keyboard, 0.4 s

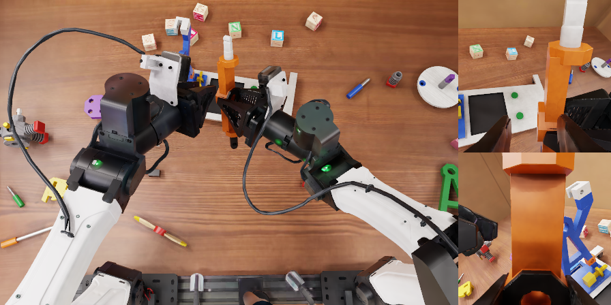R -6 653 310, -80 13 59, 59 41 70, 38. L -52 611 306, 58 42 70, 81 -36 -46, 35. Camera 886, -1 95 30, 100 1 0

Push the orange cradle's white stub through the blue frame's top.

R> f1 x14 L> w1
